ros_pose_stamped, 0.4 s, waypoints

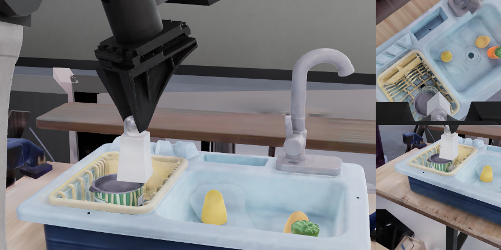R 347 -9 179, 27 -20 -94, -59 -81 1, 21. Camera -256 -242 356, 93 26 -28, 27 -96 0
pose: {position: {x: 0.3472, y: -0.0094, z: 0.1789}, orientation: {x: 0.937, y: -0.304, z: 0.161, w: 0.056}}
gripper: {position: 0.0213}

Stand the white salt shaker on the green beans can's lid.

pose: {position: {x: 0.3515, y: 0.0098, z: 0.1817}, orientation: {x: 0.932, y: -0.314, z: 0.168, w: 0.061}}
gripper: {position: 0.0000}
